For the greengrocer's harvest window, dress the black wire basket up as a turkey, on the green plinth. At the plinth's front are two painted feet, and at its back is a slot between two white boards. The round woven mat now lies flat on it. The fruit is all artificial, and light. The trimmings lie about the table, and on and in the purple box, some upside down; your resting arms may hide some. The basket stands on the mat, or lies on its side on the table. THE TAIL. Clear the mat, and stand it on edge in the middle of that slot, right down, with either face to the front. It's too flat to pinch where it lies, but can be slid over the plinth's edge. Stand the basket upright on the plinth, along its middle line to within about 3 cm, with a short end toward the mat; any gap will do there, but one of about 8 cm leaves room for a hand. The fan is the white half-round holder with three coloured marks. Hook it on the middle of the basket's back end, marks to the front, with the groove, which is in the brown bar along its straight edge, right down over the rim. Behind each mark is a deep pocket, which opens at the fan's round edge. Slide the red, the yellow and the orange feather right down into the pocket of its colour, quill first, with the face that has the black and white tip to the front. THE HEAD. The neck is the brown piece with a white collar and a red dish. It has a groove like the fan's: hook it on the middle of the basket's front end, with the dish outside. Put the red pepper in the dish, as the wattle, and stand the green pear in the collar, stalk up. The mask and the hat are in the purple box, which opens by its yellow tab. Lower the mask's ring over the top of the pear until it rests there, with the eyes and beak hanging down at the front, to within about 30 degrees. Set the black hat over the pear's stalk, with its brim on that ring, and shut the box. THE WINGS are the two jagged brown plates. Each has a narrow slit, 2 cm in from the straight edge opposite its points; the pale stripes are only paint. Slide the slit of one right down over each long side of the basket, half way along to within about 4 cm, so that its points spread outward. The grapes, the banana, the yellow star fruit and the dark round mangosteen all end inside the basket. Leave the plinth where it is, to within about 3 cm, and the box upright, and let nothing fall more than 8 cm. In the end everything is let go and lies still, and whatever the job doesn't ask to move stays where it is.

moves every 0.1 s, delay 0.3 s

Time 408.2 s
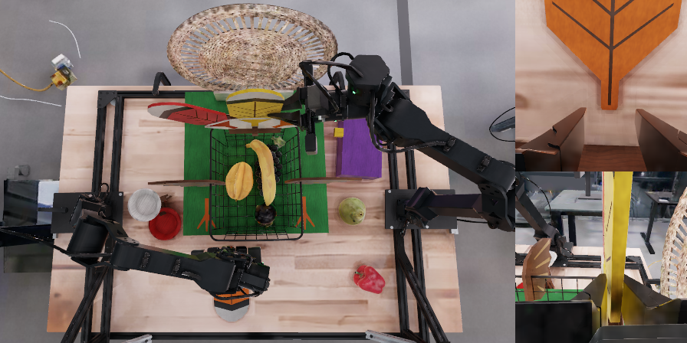C582 R509647301403525499498496600006 L484718220500600500400500496032

R500500500500500500527
R500501500500500499521
R500498500501500500505
hold
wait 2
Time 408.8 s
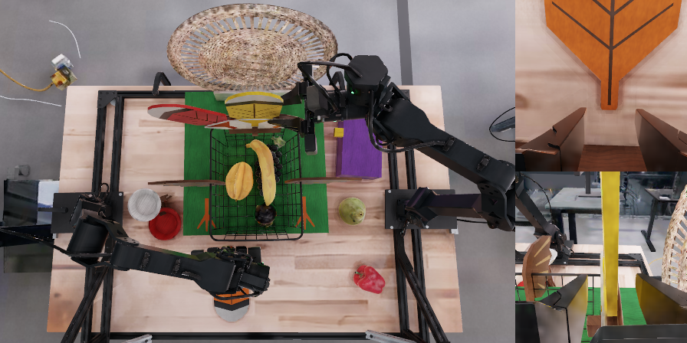C582 R509648301403526499498496600031 L484718220500600500400500496032

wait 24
R513497502
R538492500
R544491499
R525495498
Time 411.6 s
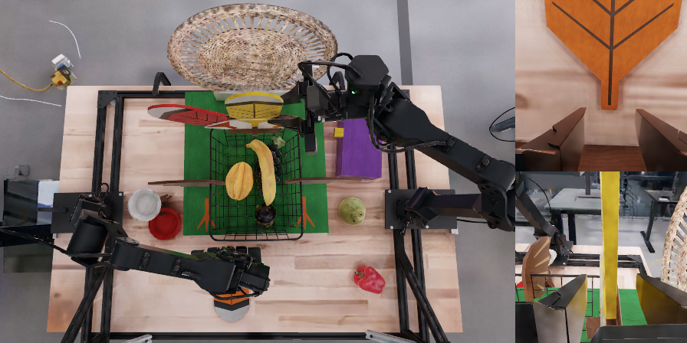C582 R509647301403526499498496600031 L484718220500600500400500496032

R506499498
hold
hold
hold
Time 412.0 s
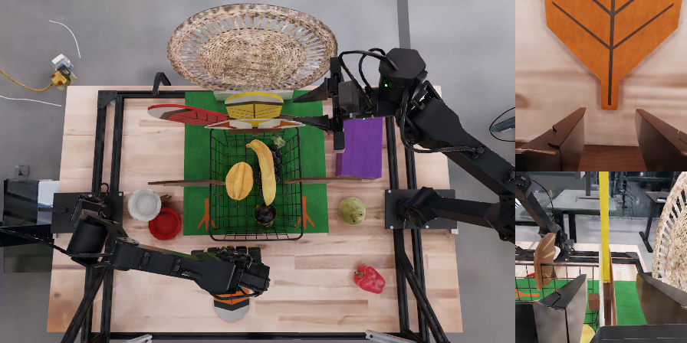C582 R522644301403525499498495600031 L484718220500600500400500496032

R500499497
R503496490499502500500
R508492480498505500500
R513490472497507501500
R519489468497509503500
R525488465496510505500
R530490466495511506500
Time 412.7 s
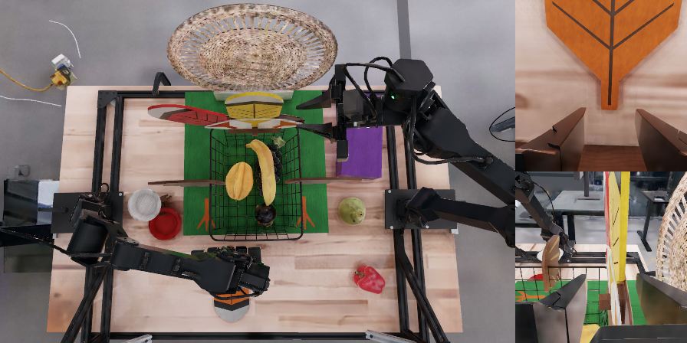C582 R524642296403525503502497600031 L484718220500600500400500496032

R535493469494512507500
R538497472493511508500
R539499478492511509500
R537503485491510510500
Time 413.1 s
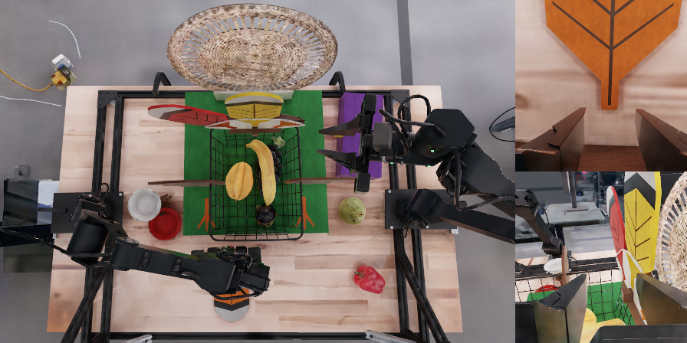C582 R534637282403519515516502599031 L484718220500600500400500496032

R534504489492509510500
R529505493493507508500
R521505496495505506500
R513504499496503504500
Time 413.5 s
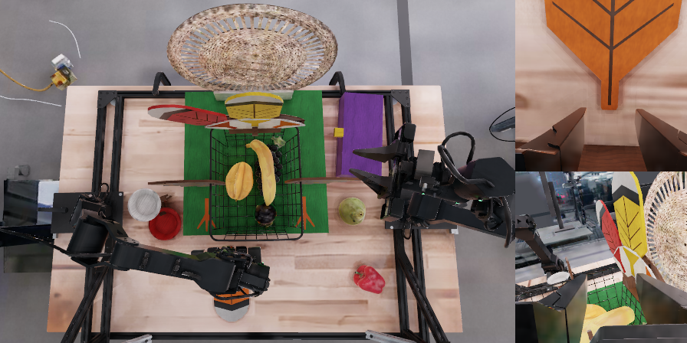C582 R551636273405507529530517594031 L484718220500600500400500496032

R505501499
hold
hold
hold
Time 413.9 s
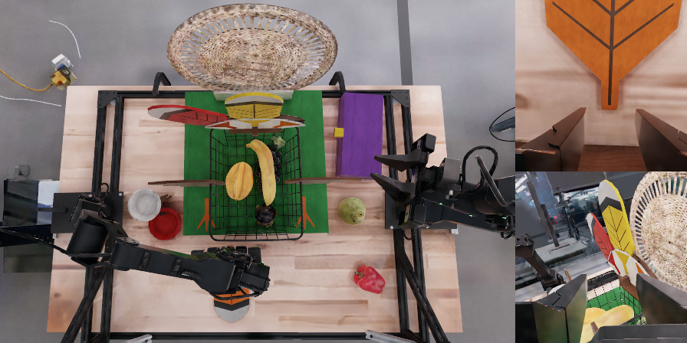C582 R558636272406502534534523591031 L484718220500600500400500496032

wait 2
L500508499500500500509
L499516499500500500509
L500518498500500500505
L500514498
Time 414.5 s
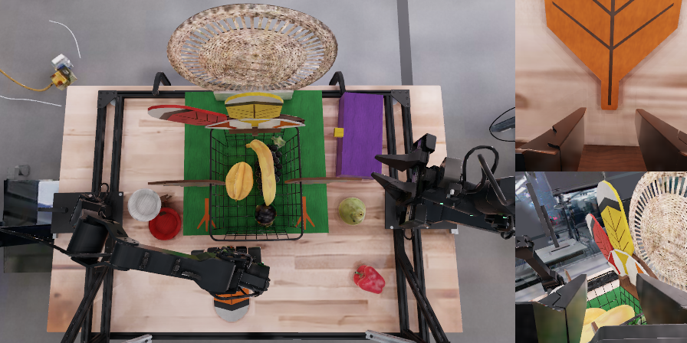C582 R558636272406501534534524591031 L484718220500600500400500496033

L500511499
L500509500
L500508500
L500506500
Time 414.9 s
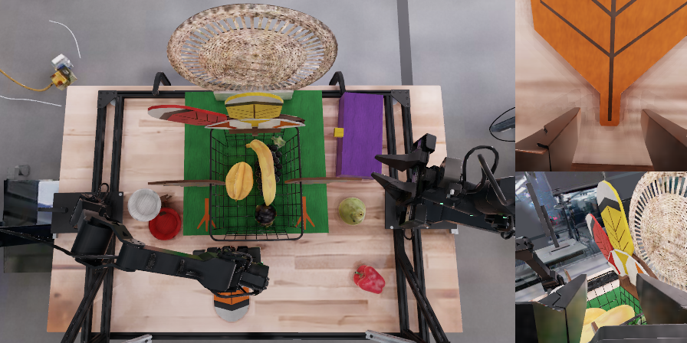C582 R558636272406501534534524591031 L483724219500600500400500496040

L501505500
L500505500
L500505500
L500505499
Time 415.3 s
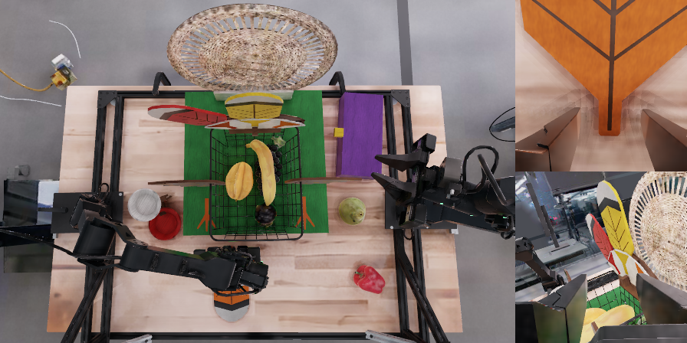C582 R558636272406501534534524591031 L483727219500600500400500496040

L500503500
hold
hold
hold
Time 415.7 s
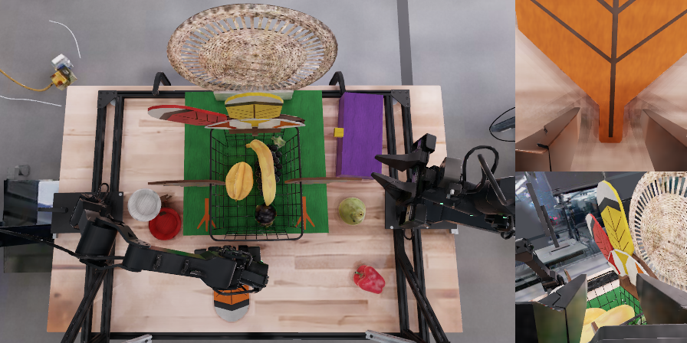C582 R558636272406501534534524591031 L483729219500600500400500496040

L500500500500500500461
L500500500500500500461
L500500500500499500474
L500500500500500500486
L500500500500500500486
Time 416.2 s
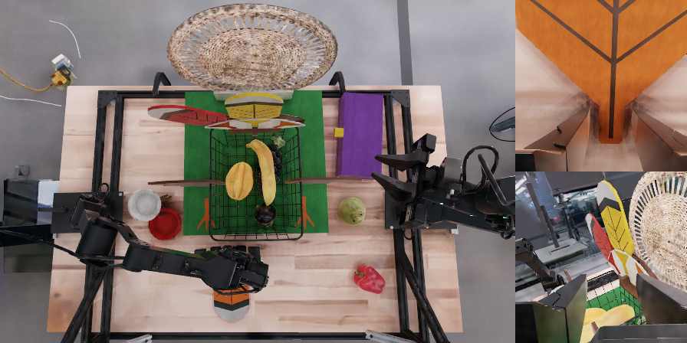C582 R558636272406502534534524591031 L483729219500600500400500496021

L500500500500500500486
hold
hold
hold
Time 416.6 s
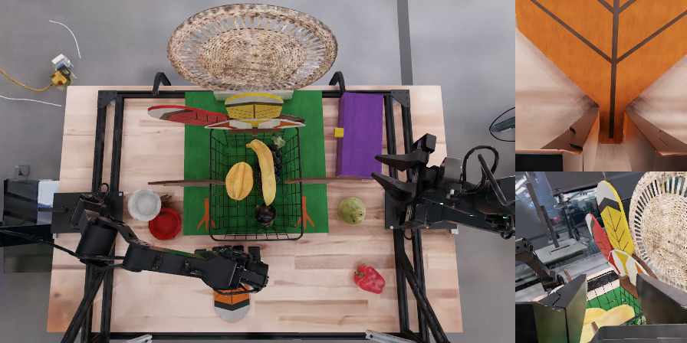C582 R558636272406502534534524591031 L483729219500600500400500495015

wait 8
L498482500500500499490
L496464499500499498490
L489451493501496494490
L482450489501494490490
L480450488501491486490
L480449491501489485490
L486451495501488485490
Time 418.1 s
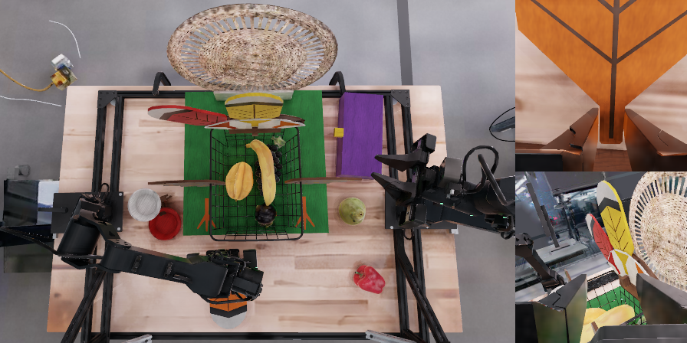C582 R558636272406502534534524591031 L480712217507600501401507491015

L490453499502487485490
L495457504501487485490
L499458508501486485490
L503461512500486485490
